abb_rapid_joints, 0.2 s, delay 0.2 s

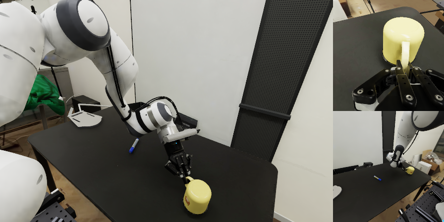R joints 30 44 -29 -113 -26 121 -40, 487 -137 81, -36 -69 -62, -89 46 1, 14. Camera 38 -313 603, 77 48 -43, 54 -84 3
MoveAbsJ [30.3,44.5,-29.1,-112.7,-25.5,121.5,-40.1], vmax, fine, tool0;
g_MoveTo 13.9;

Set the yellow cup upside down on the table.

MoveAbsJ [31.0,54.2,-28.5,-103.5,-25.5,115.5,-39.3], vmax, fine, tool0;
g_MoveTo 0.0;
